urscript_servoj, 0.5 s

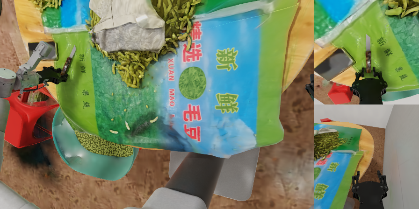R joints -3 15 22 -116 -14 54 50, 467 -339 151, 79 20 -57, 27 -96 3, 70. L joints 85 111 -47 -58 -52 35 -50, 384 580 17, 5 -3 -100, -49 -87 0, 34. Camera 524 -177 850, -23 35 -91, 5 -93 -37
servoj([-0.0528, 0.2559, 0.3786, -2.0166, -0.2369, 0.9344, 0.8804]) # right
rq_move(0) # right
servoj([1.4795, 1.9339, -0.8269, -1.0187, -0.9141, 0.6150, -0.8755]) # left
rq_move(130) # left

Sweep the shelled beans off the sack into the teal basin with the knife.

servoj([1.4244, 1.9730, -0.6861, -1.0107, -1.0213, 0.5713, -0.8281]) # left
rq_move(255) # left
